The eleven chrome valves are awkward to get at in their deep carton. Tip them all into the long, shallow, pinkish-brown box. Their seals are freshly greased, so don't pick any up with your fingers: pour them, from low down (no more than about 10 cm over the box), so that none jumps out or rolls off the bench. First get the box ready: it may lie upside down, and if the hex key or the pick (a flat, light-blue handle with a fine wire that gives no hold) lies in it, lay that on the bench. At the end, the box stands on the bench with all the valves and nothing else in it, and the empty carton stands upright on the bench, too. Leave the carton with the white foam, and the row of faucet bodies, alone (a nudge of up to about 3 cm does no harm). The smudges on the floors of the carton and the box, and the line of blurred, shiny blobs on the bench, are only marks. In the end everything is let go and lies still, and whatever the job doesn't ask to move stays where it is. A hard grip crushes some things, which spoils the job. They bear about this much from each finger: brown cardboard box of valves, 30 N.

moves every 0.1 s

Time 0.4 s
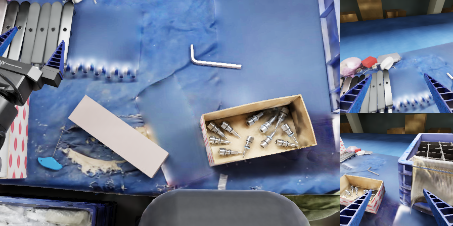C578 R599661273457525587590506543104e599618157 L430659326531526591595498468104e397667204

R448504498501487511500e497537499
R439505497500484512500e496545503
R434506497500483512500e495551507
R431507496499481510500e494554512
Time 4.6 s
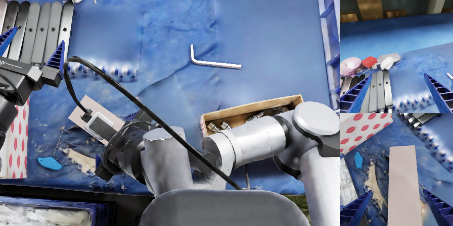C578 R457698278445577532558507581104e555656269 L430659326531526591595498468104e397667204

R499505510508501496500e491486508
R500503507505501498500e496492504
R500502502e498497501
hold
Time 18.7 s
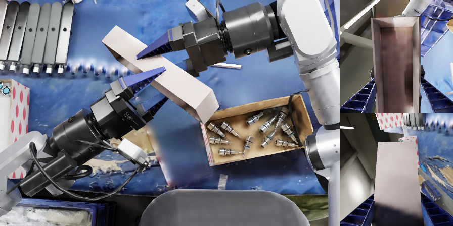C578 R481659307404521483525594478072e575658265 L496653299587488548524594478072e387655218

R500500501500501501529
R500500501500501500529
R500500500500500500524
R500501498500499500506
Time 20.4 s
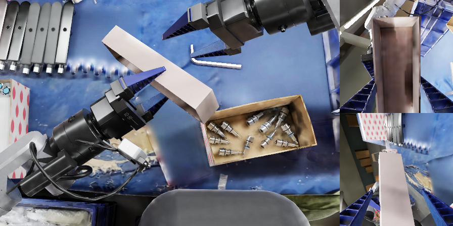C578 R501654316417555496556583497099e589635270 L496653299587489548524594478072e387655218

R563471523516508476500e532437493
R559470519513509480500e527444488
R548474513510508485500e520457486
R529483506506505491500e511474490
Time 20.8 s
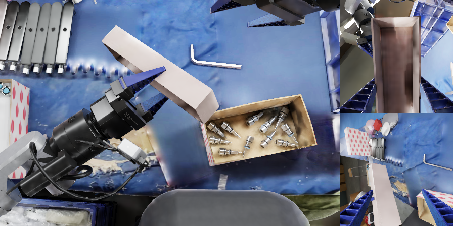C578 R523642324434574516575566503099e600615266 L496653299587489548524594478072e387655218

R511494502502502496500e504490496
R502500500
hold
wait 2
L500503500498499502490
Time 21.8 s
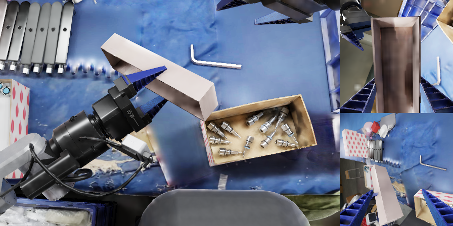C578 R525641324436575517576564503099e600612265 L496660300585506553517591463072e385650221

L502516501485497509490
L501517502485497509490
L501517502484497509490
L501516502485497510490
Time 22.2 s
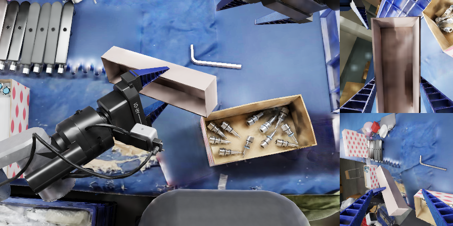C578 R525641324436575517576564503099e600612265 L496669301579531553508581442072e384642231

L501516503485496510490
L502516503485496509490
L502516503485497509490
L501517504485497509490
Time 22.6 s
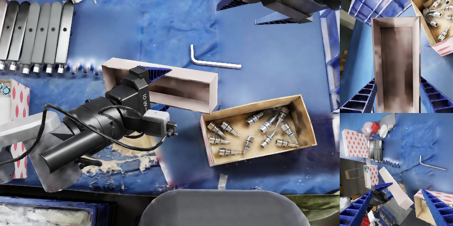C578 R525641324436575517576564503099e600612265 L496677302570553547501565424072e387637243

L500517506485496510490
L500517506485496510490
L500516506485496509490
L500517505484496509490
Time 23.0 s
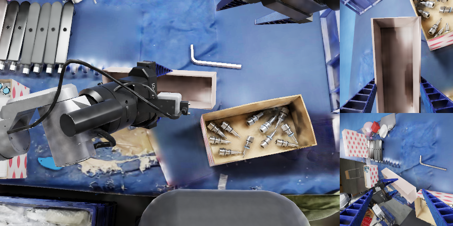C578 R525641324436575517576564503099e600612265 L496685303559573535498545411072e395636256

L500517506484495510490
L500519506485495510490
L500521505485496509490
L499525505484496509490
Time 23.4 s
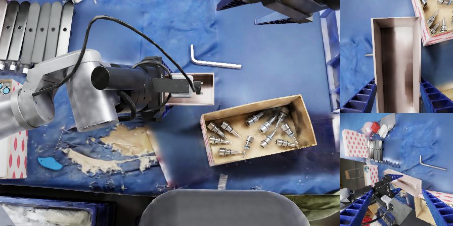C578 R525641324436575517576564503099e600612265 L496694304546587519499522402072e405637266

L499527506484495510490
L499525505487496508490
L499521504490497506490
L498518503492497505490
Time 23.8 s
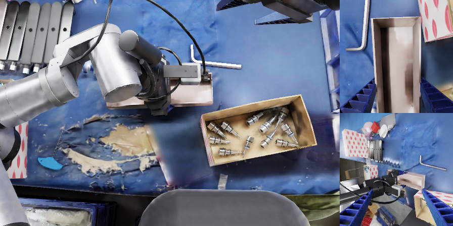C578 R525641324436575517576564503099e600612265 L495704306536593504502504400072e415640272

L500513502496499503490
L500511501
L500509501499500501490
L500508500
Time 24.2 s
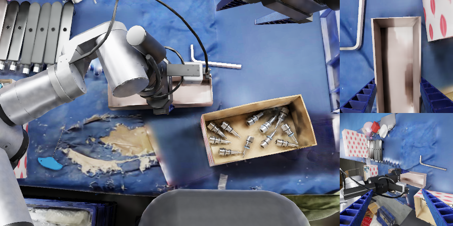C578 R525641324436575517576564503099e600612265 L495708306534594502503501400072e418641273

L499508500498499500490
L500505500
L500505500
L501506500
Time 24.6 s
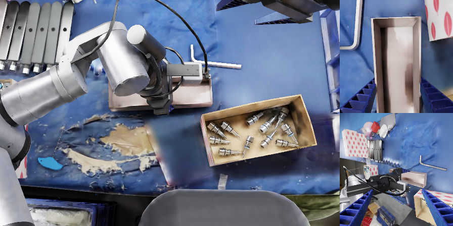C578 R525641324436575517576564503099e600612265 L495710306534594501503499400072e418642273

L500506500
L500503500
hold
hold
hold
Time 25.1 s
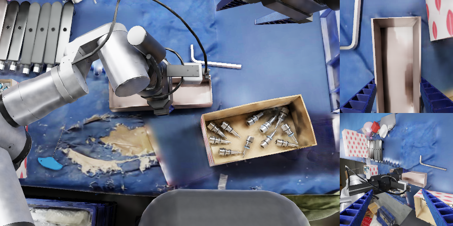C578 R525641324436575517576564503099e600612265 L495711306534594500503499400072e418643272

L500501500500500501529
L500501500500500501529
L499500500500500500524
L500499501501500500505
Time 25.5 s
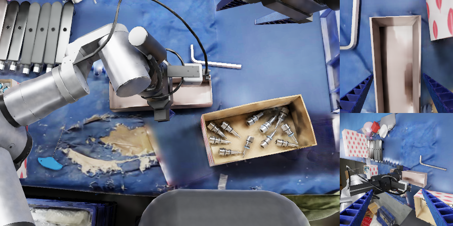C578 R525641324436575517576564503099e600612265 L495712306533594501503499400099e418643273

hold
hold
hold
L499492500
L497485500
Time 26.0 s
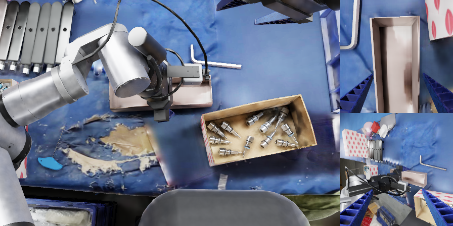C578 R525641324436575517576564503099e600612265 L495710306534594501503500400099e418642272

L499474499500499498500
L502466497500499496500
L512465494501499491500
L520467491501497487500
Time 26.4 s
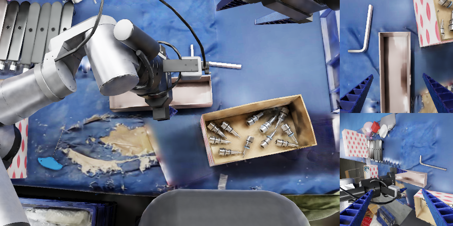C578 R525641324436575517576564503099e600612265 L498697304542591502506500400099e414639272

L526472487501497484500
L528474486501497483500
L530481486500497484500
L531486488501497485500
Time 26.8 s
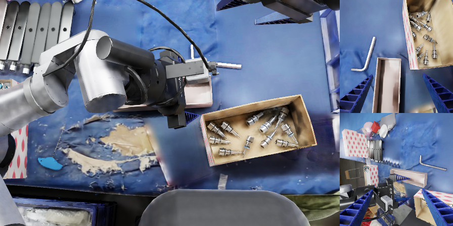C578 R525641324436575517576564503099e600612265 L510687299562578506511499401099e411642268

L523491491501498490500
L524496491501498492500
L532499492502497490500
L533501489501498490500
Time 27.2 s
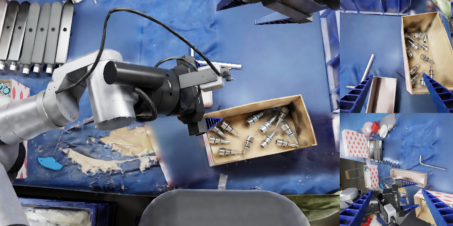C578 R525641324436575517576564503099e600612265 L522685297573568511515500401099e413648267

L527502491501498492500
L522502493501498493500
L518502493501499494500
L515502494501499496500
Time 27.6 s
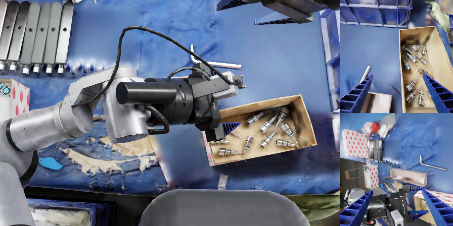C578 R525641324436575517576564503099e600612265 L531686295578560515518501402099e416655265

L512502495500499497500
L509501496
L507501498500500498500
L507501499501499498500
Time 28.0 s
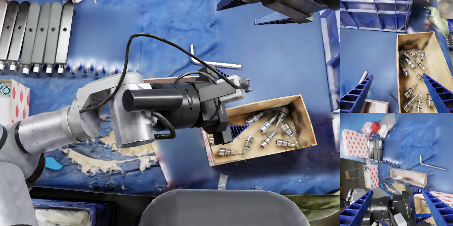C578 R525641324436575517576564503099e600612265 L535686294580557516519501402099e418657264

L507503498500499498500
L508502496500500498500
L507501498500500498500
L503501499
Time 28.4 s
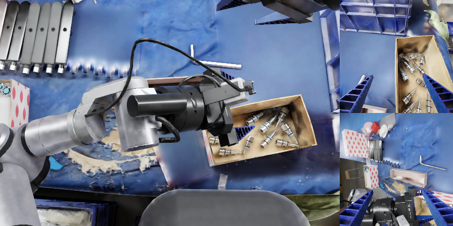C578 R525641324436575517576564503099e600612265 L538686293582555516519500402099e420659264

hold
hold
hold
L502504501500500500460
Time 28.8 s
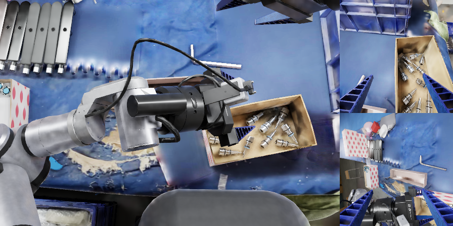C578 R525641324436575517576564503099e600612265 L538686293582555516519500402092e420660263

L503507501500500500460
L506513501500500500475
L508517502500500500494
L505514501
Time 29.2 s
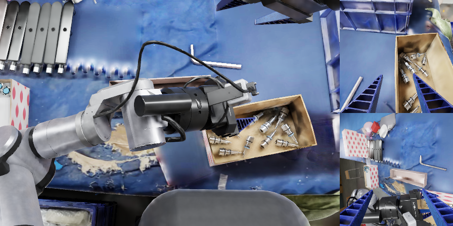C578 R525641324436575517576564503099e600612265 L540691293582555516519500402061e422662263

L503511501
L504511501
L503511500
L502509501
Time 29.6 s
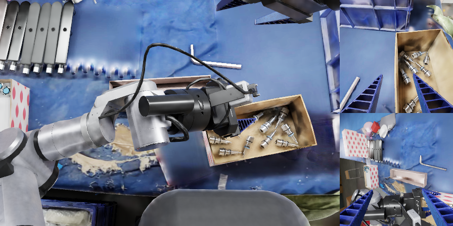C578 R525641324436575517576564503099e600612265 L542695294582555516519500402061e423664262

L502507501
L502507500
L502507500
L503507500
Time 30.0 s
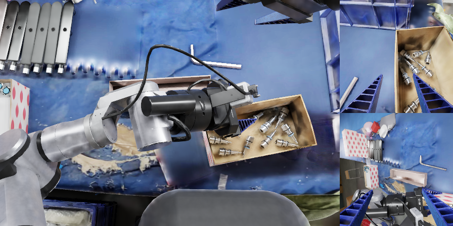C578 R525641324436575517576564503099e600612265 L542698294582555516519500402061e424665261

L502504500
L500502500
hold
hold
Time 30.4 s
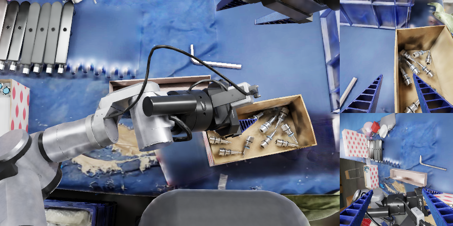C578 R525641324436575517576564503099e600612265 L543699294582555516519500402061e425665261

hold
L500501500500500500492
L500500500500500500492
L500500500500500500483
L500500500500500500483
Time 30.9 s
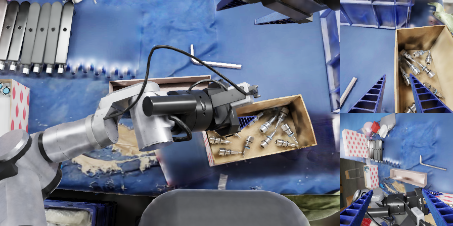C578 R525641324436575517576564503099e600612265 L543699294582555516519500402044e425665261

L500500500500500500483
L500500500500500500483
L500500500500500500483
L500500500500500500483
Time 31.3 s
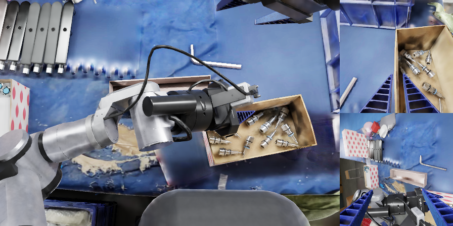C578 R525641324436575517576564503099e600612265 L543699294582555516519500402019e425665261

L500500500500500500486
L500500500500500500489
L500500500500500500492
hold
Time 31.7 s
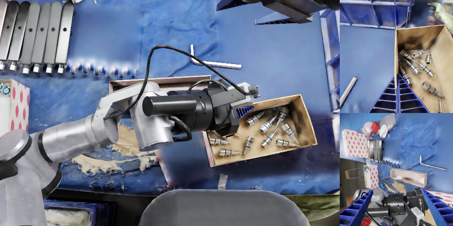C578 R525641324436575517576564503099e600612265 L543699294582555516519500402003e425665261

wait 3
L500489500
L500478500
L501481500
L504488500
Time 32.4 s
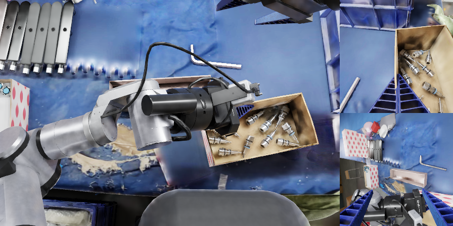C578 R525641324436575517576564503099e600612265 L542695294581556516519500402003e424663262

L502495500
L502495500
L502495500
L502495500
L502495500
L502497500
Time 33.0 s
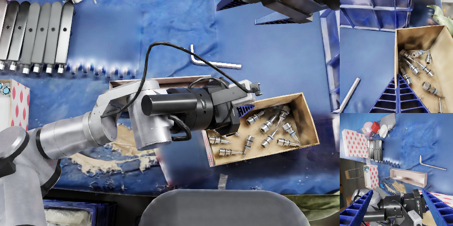C578 R525641324436575517576564503099e600612265 L542694294582555516519500402003e424663263

L501498500
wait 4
L497495502503500500498
L494490505506501501498
L485482511511501502497
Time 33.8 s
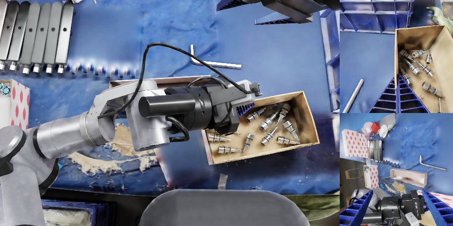C578 R525641324436575517576564503099e600612265 L541690295582554519519506402003e423662263

L480475515515501503497
L477474516518502503498
L477475516519502503498
L475477516519502503498
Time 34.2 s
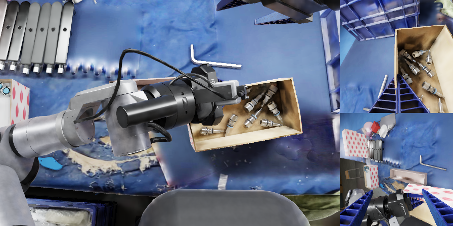C578 R525641324436575517576564503099e600612265 L531680302580551530515531406003e414656263

L476478515519502503498
L475480515519501503498
L475481514519502503498
L475483514519502503498
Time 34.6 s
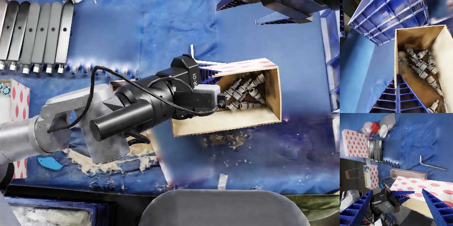C578 R525641324436575517576564503099e600612265 L521671307579544541510557418003e405650259

L474484514519501502498
L474488513518501502498
L474493513518501503498
L474497512519501503498
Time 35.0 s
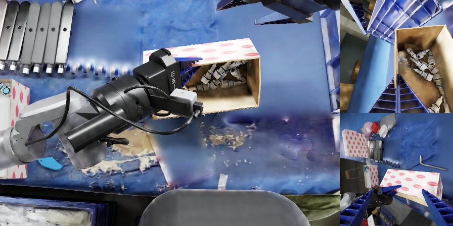C578 R525641324436575517576564503099e600612265 L511665313580534550507578437003e396647251

L474499512518502502498
L473504512518502502498
L471508514519500502498
L472514513517500502498
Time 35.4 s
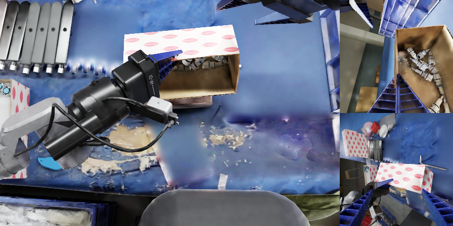C578 R525641324436575517576564503099e600612265 L501666317581520555504592461003e390648241

L475514511514500502498
L481511509510500502498
L485510507509500501498
L487508507509500501498
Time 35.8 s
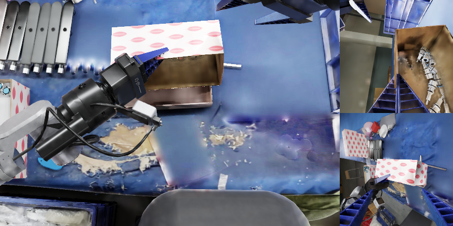C578 R525641324436575517576564503099e600612265 L495669320582512557502597477003e389651234

L487509506506500501498
L490507505505500501498
L492506505505499502498
L494505504504499501498
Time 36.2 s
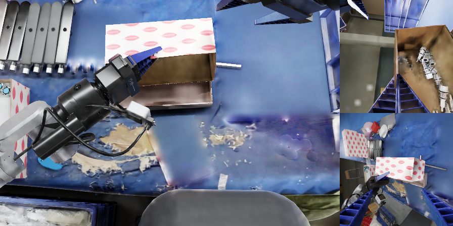C578 R525641324436575517576564503099e600612265 L492671321582508557502599484003e389653232

L494504503504500501498
L493505503504500501498
L492506504504500501498
L494505503503500501498
